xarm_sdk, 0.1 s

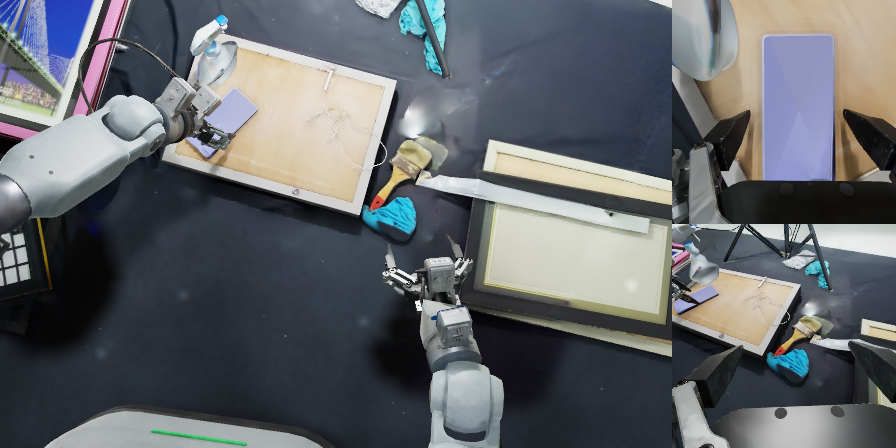R 414 -325 239, 78 23 -59, 27 -96 -2, 101. L 631 91 52, 35 -25 -90, -59 -81 0, 89. Camera 290 -197 1246, 13 2 -99, 13 -99 0
right.set_servo_cartesian([414.1, -324.7, 239.0, -178.5, -54.0, 14.4])
right.set_gripper_position(850)
left.set_servo_cartesian([630.8, 91.3, 52.1, -180.0, -25.3, -35.9])
left.set_gripper_position(742)

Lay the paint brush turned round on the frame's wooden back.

right.set_servo_cartesian([424.8, -320.4, 224.9, -176.8, -50.3, 9.0])
right.set_gripper_position(510)
left.set_servo_cartesian([626.9, 94.1, 72.7, -180.0, -25.3, -36.0])
left.set_gripper_position(750)
